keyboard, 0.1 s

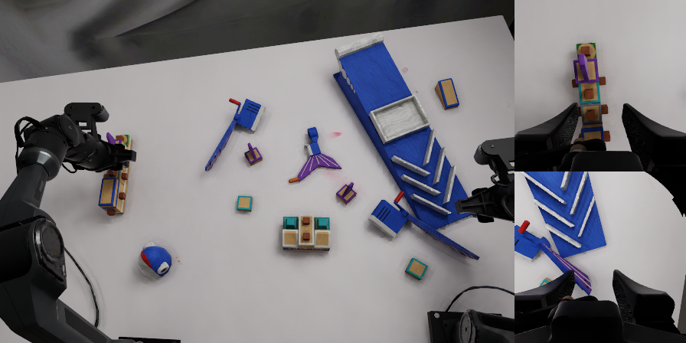R 338 703 234, 2 99 17, 100 -3 7, 48. L -392 755 385, 3 96 26, 100 -1 -8, 54. Camera 843, -9 91 41, 99 10 0

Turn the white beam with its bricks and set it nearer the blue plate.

R> x1 L> a1 f2 x1
